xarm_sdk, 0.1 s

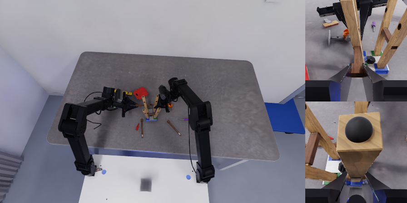R 382 -34 71, -25 73 -63, 97 19 -15, 14. L 371 85 91, 10 -94 -34, -99 -11 2, 15. Camera -108 -41 973, 50 3 -86, 5 -100 0
right.set_servo_cartesian([382.3, -33.9, 71.1, -166.4, -49.4, 90.9])
right.set_gripper_position(132)
left.set_servo_cartesian([370.6, 84.6, 91.0, 176.8, -70.4, -80.5])
left.set_gripper_position(141)

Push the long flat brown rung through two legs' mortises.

right.set_servo_cartesian([382.5, -34.6, 71.1, -166.9, -49.3, 91.5])
right.set_gripper_position(0)
left.set_servo_cartesian([373.0, 87.4, 91.2, 178.9, -70.0, -80.4])
left.set_gripper_position(0)
